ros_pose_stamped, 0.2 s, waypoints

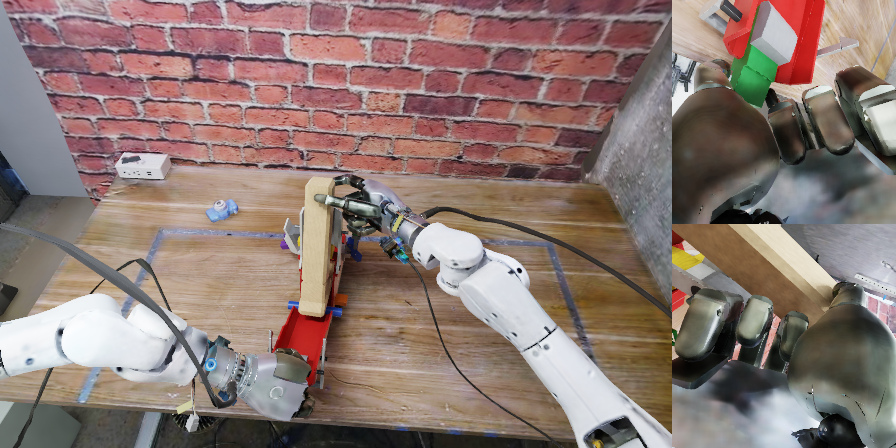R 633 39 308, 10 99 0, -91 10 41, 50, tips -5 -131 248, -3 -194 250, 12 -136 156, 36 -137 150, 50 -146 133. L 330 78 123, 52 -5 -86, -10 -99 0, 47, tips -45 142 231, -43 200 228, -16 150 130, 6 152 125, 21 163 111. Camera 35 -25 880, 68 4 -74, 7 -100 0
right_pose: {position: {x: 0.6331, y: 0.0395, z: 0.3079}, orientation: {x: -0.353, y: 0.614, z: 0.572, w: 0.414}}
right_gripper: {position: 0.0501}
right_thumb: {thumb_x: -0.0047, thumb_y: -0.1313, thumb_z: 0.2481}
right_index: {index_x: -0.0031, index_y: -0.1936, index_z: 0.2500}
right_middle: {middle_x: 0.0121, middle_y: -0.1363, middle_z: 0.1558}
right_ring: {ring_x: 0.0361, ring_y: -0.1372, ring_z: 0.1498}
right_little: {little_x: 0.0499, little_y: -0.1459, little_z: 0.1327}
left_pose: {position: {x: 0.3299, y: 0.0780, z: 0.1235}, orientation: {x: 0.962, y: -0.050, z: 0.269, w: 0.013}}
left_gripper: {position: 0.0468}
left_thumb: {thumb_x: -0.0454, thumb_y: 0.1425, thumb_z: 0.2306}
left_index: {index_x: -0.0432, index_y: 0.2005, index_z: 0.2276}
left_middle: {middle_x: -0.0160, middle_y: 0.1501, middle_z: 0.1303}
left_ring: {ring_x: 0.0058, ring_y: 0.1517, ring_z: 0.1248}
left_little: {little_x: 0.0209, little_y: 0.1632, little_z: 0.1110}

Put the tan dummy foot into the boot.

right_pose: {position: {x: 0.6390, y: 0.0396, z: 0.3036}, orientation: {x: -0.363, y: 0.606, z: 0.566, w: 0.425}}
right_gripper: {position: 0.0028}
right_index: {index_x: -0.0031, index_y: -0.1935, index_z: 0.2500}
right_middle: {middle_x: 0.0121, middle_y: -0.1362, middle_z: 0.1559}
right_ring: {ring_x: 0.0361, ring_y: -0.1373, ring_z: 0.1497}
left_pose: {position: {x: 0.3299, y: 0.0779, z: 0.1236}, orientation: {x: 0.962, y: -0.051, z: 0.269, w: 0.012}}
left_gripper: {position: 0.0500}
left_thumb: {thumb_x: -0.0453, thumb_y: 0.1429, thumb_z: 0.2305}
left_index: {index_x: -0.0430, index_y: 0.1999, index_z: 0.2275}
left_middle: {middle_x: -0.0160, middle_y: 0.1499, middle_z: 0.1304}
left_ring: {ring_x: 0.0058, ring_y: 0.1517, ring_z: 0.1247}
